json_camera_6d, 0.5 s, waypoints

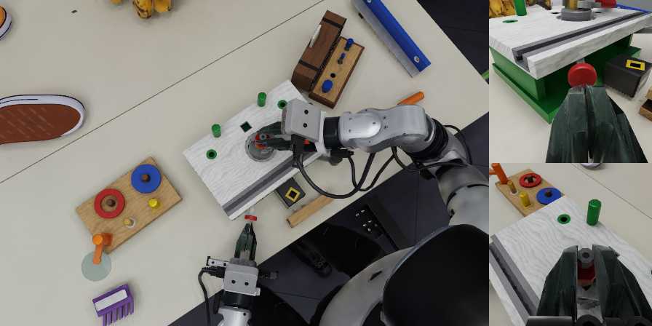R 30 -43 671, -89 3 46, 10 -97 24, 12. L 8 113 709, 16 -93 34, 99 15 -4, 0. Camera 771, 1 -25 -97
{"right": {"position": [0.030, -0.043, 0.671], "rotation": [-0.449, -0.258, -0.855, 0.097, -0.966, 0.241], "gripper": 0.012}, "left": {"position": [0.008, 0.113, 0.709], "rotation": [0.010, -0.341, -0.940, 0.987, 0.151, -0.045], "gripper": 0.000}}

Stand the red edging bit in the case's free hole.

{"right": {"position": [0.031, -0.056, 0.631], "rotation": [-0.433, -0.265, -0.861, 0.111, -0.964, 0.241], "gripper": 0.000}, "left": {"position": [0.008, 0.113, 0.709], "rotation": [0.010, -0.341, -0.940, 0.987, 0.151, -0.045], "gripper": 0.000}}
